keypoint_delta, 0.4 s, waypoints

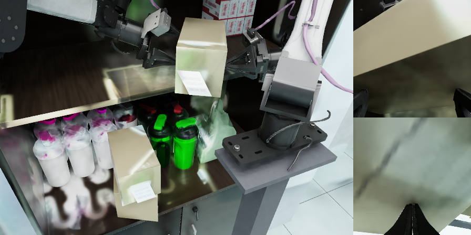R 141 328 645, -98 18 5, 19 87 45, 0. L 4 307 693, 93 36 9, -10 48 -87, 85. Camera 830, 2 61 79, 100 -3 0

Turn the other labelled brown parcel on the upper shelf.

R515513499502509502503508503 L494502496494513515492516506
